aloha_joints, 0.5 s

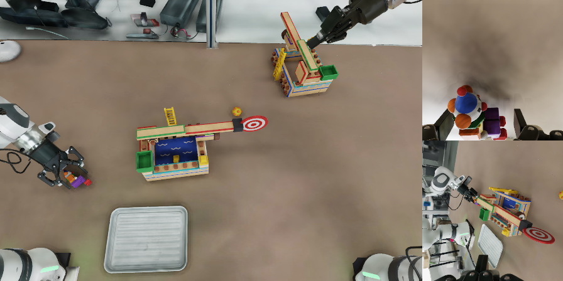R joints 22 14 -20 -94 56 85 -32, 546 -259 420, -28 76 -58, 31 -50 -81, 0. L joints -20 23 26 -144 -45 120 -2, 299 472 20, -41 -54 -73, 76 -65 6, 71. Camera 11 -1 904, 45 0 -89, 2 -100 1
[-0.347, 0.398, 0.452, -2.511, -0.778, 2.091, -0.027, 0.81, 0.376, 0.249, -0.346, -1.648, 0.982, 1.483, -0.556, 0.00]

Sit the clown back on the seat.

[-0.352, 0.395, 0.459, -2.510, -0.759, 2.079, -0.042, 0.80, 0.376, 0.249, -0.346, -1.648, 0.982, 1.483, -0.556, 0.00]
